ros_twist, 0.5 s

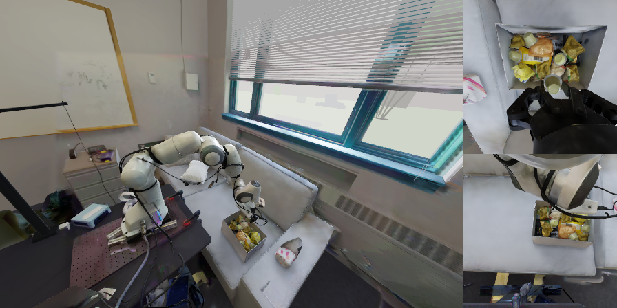R 541 -285 176, -1 1 -100, 11 99 0, 47. Camera -73 -677 1075, 62 64 -45, 74 -67 6

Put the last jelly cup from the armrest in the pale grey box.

twist: {linear: {x: 0.010, y: 0.020, z: -0.101}, angular: {x: 0.00, y: 0.00, z: 0.01}}
gripper: {position: 0.013}
